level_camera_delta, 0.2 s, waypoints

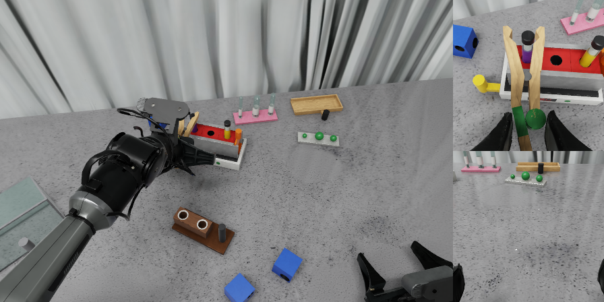R 307 602 214, -19 25 95, 98 -3 20, 100. L -94 517 408, 14 67 73, 98 0 -18, 25. Camera 657, 0 80 60, 100 0 0

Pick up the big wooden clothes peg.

R500500500 L499501504500503499493
